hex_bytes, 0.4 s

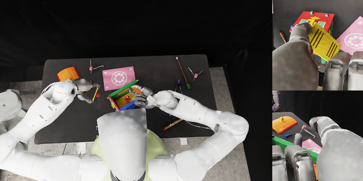R -15 976 354, -88 -20 44, 36 -88 32, 27, tips -41 -75 199, -38 -107 197, -20 -74 103, 1 -77 96, 20 -84 87. L -233 1009 328, 20 97 -14, 24 9 97, 70, tips -54 54 203, -55 139 203, -20 74 102, 0 76 96, 18 82 86. Camera 1217, 1 94 33, 100 -1 0

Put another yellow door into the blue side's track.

80480C84482686A74BB2380080080080080080080080080080080080080080080072A89A7B88167D983CB79800800800800800800800800800800800800800800800
